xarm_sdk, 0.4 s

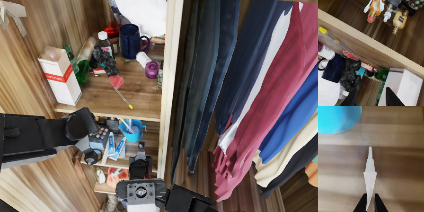R 452 6 19, 73 -9 -68, -12 -99 0, 8. L 344 156 468, 78 -12 -61, -17 90 -40, 29. Camera -70 -10 983, 66 -6 -75, -6 -100 3
right.set_servo_cartesian([451.6, 5.9, 19.1, 179.7, -47.3, -7.0])
right.set_gripper_position(66)
left.set_servo_cartesian([344.2, 155.8, 467.9, -146.9, 43.3, -145.5])
left.set_gripper_position(246)

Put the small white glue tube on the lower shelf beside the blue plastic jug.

right.set_servo_cartesian([450.9, 5.9, 18.3, 179.8, -47.2, -7.1])
right.set_gripper_position(240)
left.set_servo_cartesian([344.2, 155.7, 467.7, -146.9, 43.2, -145.5])
left.set_gripper_position(258)
